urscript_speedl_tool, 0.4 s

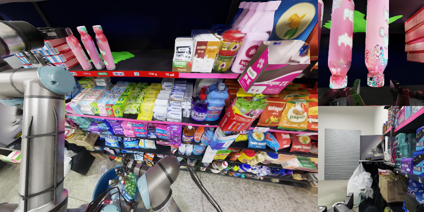R -410 875 277, -96 0 29, 29 0 96, 87. L -408 51 523, 14 8 99, -99 -4 14, 56. Camera 1773, -6 70 71, 100 8 0

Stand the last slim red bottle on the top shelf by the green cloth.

speedl(in_tool([0.000, 0.000, 0.000, 0.00, 0.00, 0.00]), a=5) # right
rq_move(0) # right
speedl(in_tool([-0.019, 0.000, -0.038, 0.00, 0.00, 0.00]), a=5) # left
rq_move(91) # left
